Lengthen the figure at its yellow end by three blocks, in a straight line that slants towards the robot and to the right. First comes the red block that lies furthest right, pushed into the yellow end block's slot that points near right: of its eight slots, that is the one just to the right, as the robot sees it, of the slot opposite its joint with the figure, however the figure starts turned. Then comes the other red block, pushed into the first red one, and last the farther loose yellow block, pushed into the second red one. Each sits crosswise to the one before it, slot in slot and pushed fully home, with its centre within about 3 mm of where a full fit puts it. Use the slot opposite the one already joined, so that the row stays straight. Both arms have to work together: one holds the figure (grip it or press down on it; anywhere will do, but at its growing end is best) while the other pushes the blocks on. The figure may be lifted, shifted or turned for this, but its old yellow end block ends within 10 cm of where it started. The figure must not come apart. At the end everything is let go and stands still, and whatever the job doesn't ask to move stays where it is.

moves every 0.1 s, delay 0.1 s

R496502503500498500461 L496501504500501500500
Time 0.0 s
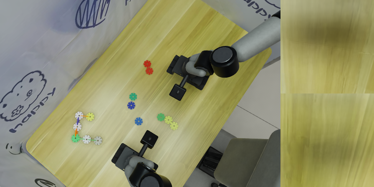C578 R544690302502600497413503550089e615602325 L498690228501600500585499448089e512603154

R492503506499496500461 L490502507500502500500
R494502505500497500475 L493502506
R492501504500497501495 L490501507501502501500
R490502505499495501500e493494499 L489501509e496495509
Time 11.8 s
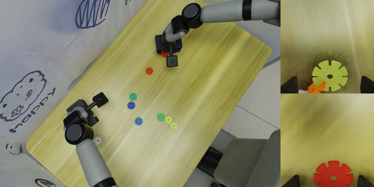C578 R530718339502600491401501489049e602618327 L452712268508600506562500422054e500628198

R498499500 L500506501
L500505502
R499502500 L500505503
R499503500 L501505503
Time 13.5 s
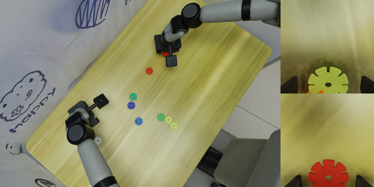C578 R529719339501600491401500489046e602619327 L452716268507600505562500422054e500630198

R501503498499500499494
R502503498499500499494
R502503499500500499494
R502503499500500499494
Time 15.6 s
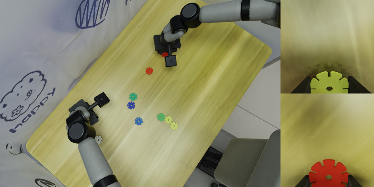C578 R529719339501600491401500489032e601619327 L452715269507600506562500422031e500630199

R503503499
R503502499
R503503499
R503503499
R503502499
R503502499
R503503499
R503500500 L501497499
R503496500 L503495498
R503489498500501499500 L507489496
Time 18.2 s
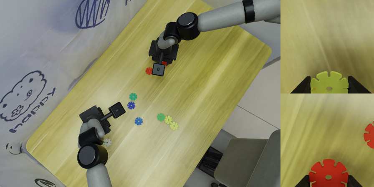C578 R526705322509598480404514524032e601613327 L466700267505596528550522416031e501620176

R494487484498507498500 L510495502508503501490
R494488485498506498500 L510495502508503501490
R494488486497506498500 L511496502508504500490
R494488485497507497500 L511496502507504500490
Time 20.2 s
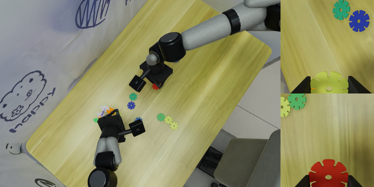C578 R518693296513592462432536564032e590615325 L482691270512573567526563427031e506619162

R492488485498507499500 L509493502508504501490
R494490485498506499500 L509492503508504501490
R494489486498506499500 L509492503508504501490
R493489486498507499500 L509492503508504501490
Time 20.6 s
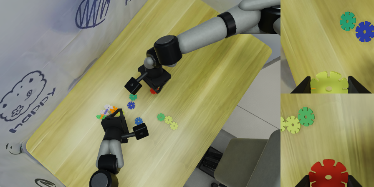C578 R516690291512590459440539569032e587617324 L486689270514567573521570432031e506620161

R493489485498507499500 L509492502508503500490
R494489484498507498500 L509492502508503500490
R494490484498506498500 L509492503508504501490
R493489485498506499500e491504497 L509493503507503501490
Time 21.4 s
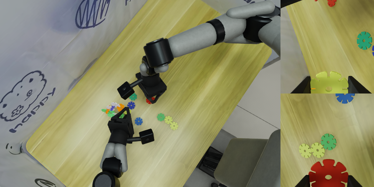C578 R512685280508588453458546578032e581625322 L491685271520554582513581443031e507622159

R496493492498504499500 L504495501504502500490
R494492496499505500500 L503495501504501500490
R494492496499505500500 L502495502503500500490
R494493494499504499500e494494498 L503496501503500500490
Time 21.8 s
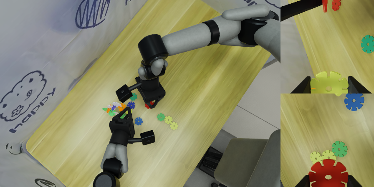C578 R511684276507586450464549579032e578627320 L493685272521551583512583446031e507622159

R495494495499503499500e495488499 L503496501
R495494496500503500500 L503497501502501500490
R492491496500503501500 L502497501
R494493497e496477500 L502496502503501500490
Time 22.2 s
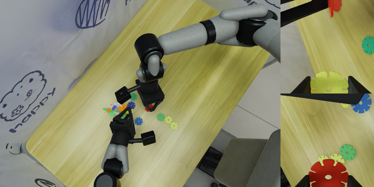C578 R511684274508585448470552580032e577625320 L493684271522551584511584446031e508623159

R495494496500502500500e496473500 L502495502503501500490
R493491498 L502496501
R490492502500503502500 L501497501
R493495499e496481498 L501498501
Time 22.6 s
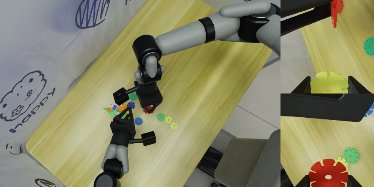C578 R510683272508585448472552581032e575619319 L493684272522549584511585448031e508623159

R494495497500502500500e495478497
R493492498
R488490498500502502500
R491495499
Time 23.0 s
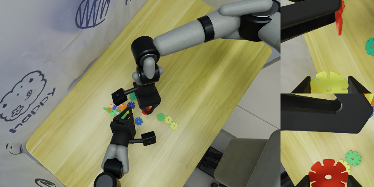C578 R508683271507585447474553581032e573614318 L494684272522549584511585448031e508623159

R492496500e496486496
R493496500e496483496
R495494501
R494493501
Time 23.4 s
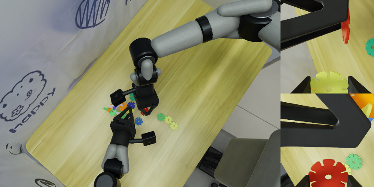C578 R507684270507584447476553581032e571612317 L494683272522548585511585448031e508623159

R496495501
R497495501
R497495501
R497496501
R499497501
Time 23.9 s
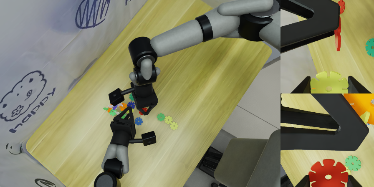C578 R506683271506585447475553581032e571611317 L494683272522548585511585448031e508623159

hold
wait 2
Re498486497
Re496472492
R500500502e494465488
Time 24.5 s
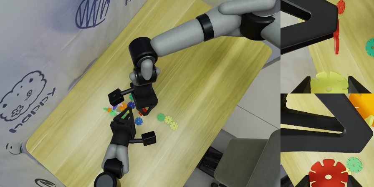C578 R506683271506585447475553581032e571607316 L494683272522548585511585448031e508623159

R497497498e493464484
R498498498e492463480
R499500503
R500499506
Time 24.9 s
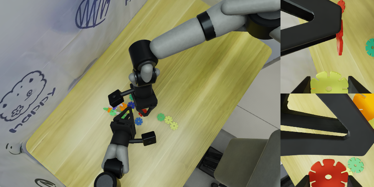C578 R506682270506584447474553581032e568598312 L494683272522548585511585448031e508623159

R500500505
R501501504
R500501503
hold
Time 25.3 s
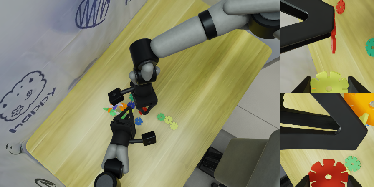C578 R506682271506585447475552581032e568595311 L494683272522548585511585448031e508623159

hold
hold
hold
hold
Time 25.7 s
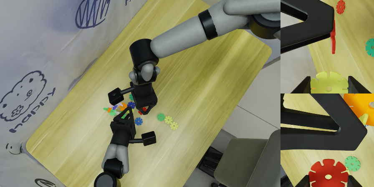C578 R506682271506585447475552581032e568594310 L494683272522548585511585448031e508623159

hold
R499499500
R497498500
R496498500
R496499500
R496499500
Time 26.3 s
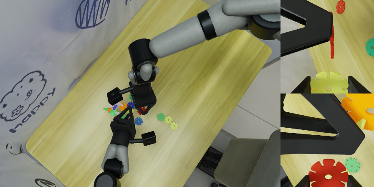C578 R505682271505585447475553581032e567594309 L494683272522548585511585448031e508623159

R497499500
R497499500
R497500501
R497500501
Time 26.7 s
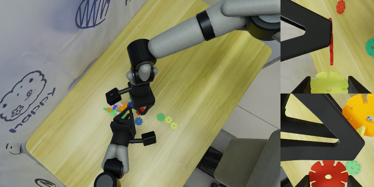C578 R504682270505584446475553581032e567594309 L494683272522548585511585448031e508623159

R499500502
hold
hold
hold
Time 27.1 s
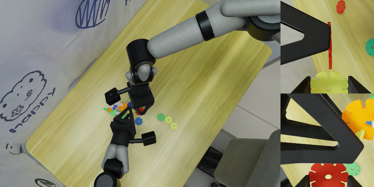C578 R503681271505584447475553581032e566594309 L494683272522548585511585448031e508623159

hold
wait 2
R499500500
R498501500
R498501500
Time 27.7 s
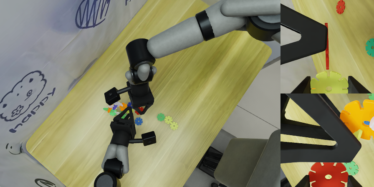C578 R503681271505585447474552581032e566594309 L494683272522548585511585448031e508623159

R498501500
R498502499
R497502499
R498502499
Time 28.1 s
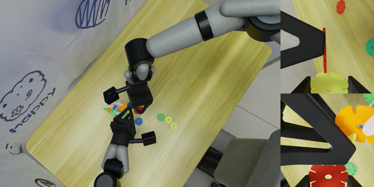C578 R502681271504585447474552582032e566594308 L494683272522548585511585448031e508623159

R498501499
hold
R498501499
R498501499
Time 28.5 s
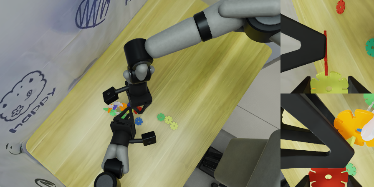C578 R501681271505585447474552581032e565594308 L494683272522548585511585448031e508623159

R497501500
R498501500
R498501500
R498501500
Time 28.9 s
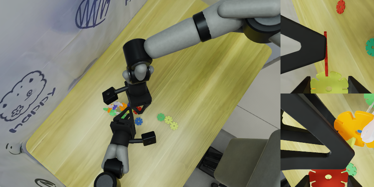C578 R501681271505585447475552581032e565595308 L494683272522549585511585448031e508623159

R498501500
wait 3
R500501500
R501502500
R501502499
R501502499
R501502499
R500502499
R500502499
R500502499
hold
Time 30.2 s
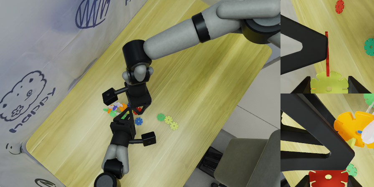C578 R501682271506585447474552581032e565595308 L494684271522549584511585448031e508623159

hold
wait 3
R501500499
hold
R501500499
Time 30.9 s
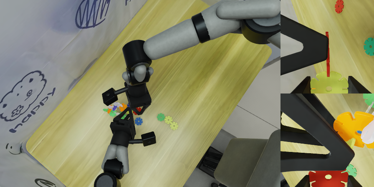C578 R501682271505585447475552582032e565595308 L493684271522549584511585448031e508623159

R501500499
R501501499
R500500499
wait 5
R501500498
R502500498
R502500498
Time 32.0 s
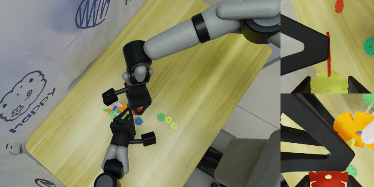C578 R501683271505585448475552582032e565595308 L494684271522549584511585448031e508623159

R501499497
R501499497
R501499497
R500499497
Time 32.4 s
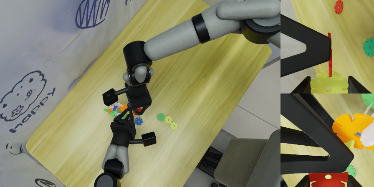C578 R501683271505585448475551582032e565595308 L494684271522549584511585448031e508623159

R500499497
R500499497
R500499497
R500499498
R500499497
R500499498
R500499498
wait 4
R500499501
R499499502
R498499503
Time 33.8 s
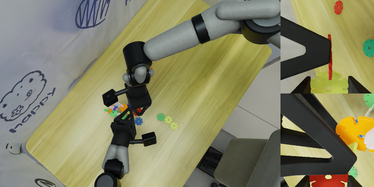C578 R501683270505585448475552582032e564595308 L494684271523549584511585448031e508623159

R498500505
R498502506
R498502507
R498502507
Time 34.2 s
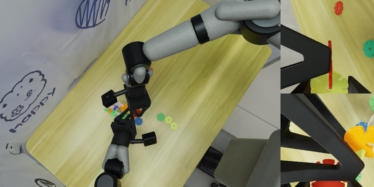C578 R501682269505584446474553581032e564595307 L494684271523549584511585448031e508623159

R498502507
R498502506
R498502506
R499502507
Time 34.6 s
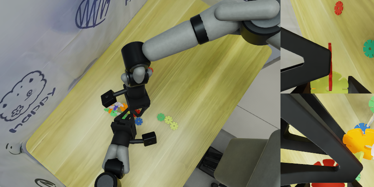C578 R500682269505584446474553580032e564596307 L494684271523549584511585448031e508623159

R499502506
R499502506
R500502505
R500501505
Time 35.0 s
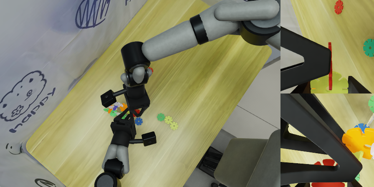C578 R500682269505584446474553581032e564596307 L494684271522549584511585448031e508623159

R500501504
R499501503
R499501503
R500501503
R500500502
hold
R499498500 L499500500
R499496499 L497501500
R499497499 L497501500
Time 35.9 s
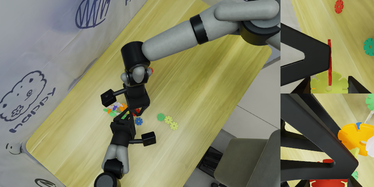C578 R500682270505585447474553581032e564596307 L493684271522549584511585448031e508623159

R499497498 L497501501
R500497497 L496501500
R500497497 L495501501
R500498497 L494501501
